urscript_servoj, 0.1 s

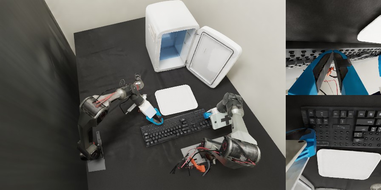R joints -37 69 -40 3 63 -78, 203 -377 36, 7 3 -100, -25 97 1, 3. L joints 35 114 -70 -51 61 93, 173 -76 31, -40 -56 -73, 64 -74 22, 0. Camera -135 26 955, 48 0 -88, -2 -100 -2
servoj([-0.6495, 1.1991, -0.7042, 0.0535, 1.1035, -1.3645]) # right
rq_move(250) # right
servoj([0.6144, 1.9858, -1.2199, -0.8974, 1.0730, 1.6175]) # left
rq_move(255) # left

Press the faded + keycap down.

servoj([-0.6474, 1.1773, -0.7514, 0.0473, 1.1315, -1.3583]) # right
rq_move(251) # right
servoj([0.6024, 1.9923, -1.2276, -0.8694, 1.0690, 1.5823]) # left
